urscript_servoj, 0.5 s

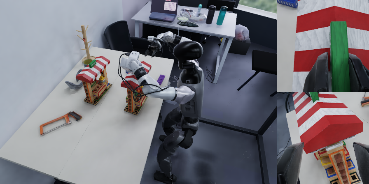R joints -54 -93 21 7 85 41 70, 275 -154 283, 25 93 -28, 89 -33 -30, 49. L joints -121 52 -74 27 -55 42 -82, 304 13 284, -6 -69 -72, -100 6 3, 14. Camera 13 864 972, 23 -68 -70, -95 -31 0
servoj([-0.9429, -1.6208, 0.3719, 0.1209, 1.4778, 0.7128, 1.2239]) # right
rq_move(101) # right
servoj([-2.1159, 0.9061, -1.2984, 0.4684, -0.9558, 0.7259, -1.4381]) # left
rq_move(211) # left

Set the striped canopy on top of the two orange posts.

rq_move(100) # right
servoj([-2.1003, 0.9079, -1.2804, 0.4401, -0.9710, 0.6880, -1.4078]) # left
rq_move(255) # left
